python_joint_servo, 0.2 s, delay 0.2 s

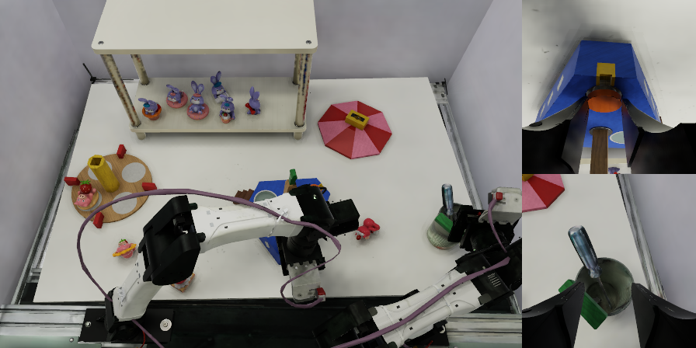R joints -65 35 28 -24 -52 -31, 195 -442 170, 94 -16 -31, -14 -99 10, 49. L joints -72 122 106 -76 -1 98, 166 -66 79, 0 5 -100, -18 98 5, 35. Camera -178 -6 942, 53 1 -85, 1 -100 -1
right.servo_j([-1.139, 0.615, 0.497, -0.419, -0.903, -0.545])
right.gripper.move(0.049)
left.servo_j([-1.248, 2.128, 1.844, -1.334, -0.018, 1.712])
left.gripper.move(0.035)

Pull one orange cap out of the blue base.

right.servo_j([-0.883, 0.630, 0.685, -0.680, -0.543, -0.349])
right.gripper.move(0.050)
left.servo_j([-1.253, 2.151, 2.045, -1.510, -0.017, 1.704])
left.gripper.move(0.024)
